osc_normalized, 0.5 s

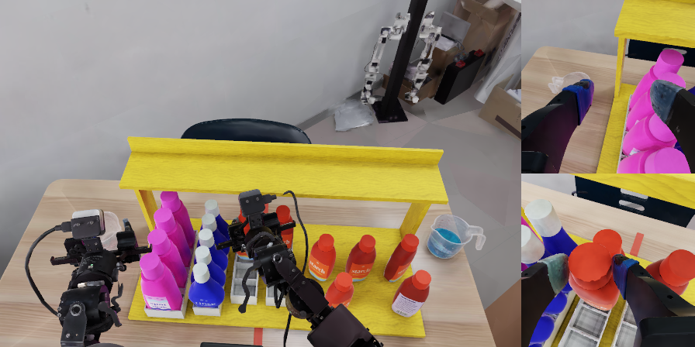R 411 34 219, 81 33 -49, 38 -93 0, 34. L 322 280 312, 93 18 -31, 19 -98 1, 47. Camera -79 -25 940, 65 4 -76, 5 -100 0

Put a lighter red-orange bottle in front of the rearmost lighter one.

[-0.003, 0.011, -0.066, 0.000, 0.000, 0.000, 1.00, 0.000, 0.000, 0.000, 0.000, 0.000, 0.000, -0.05]
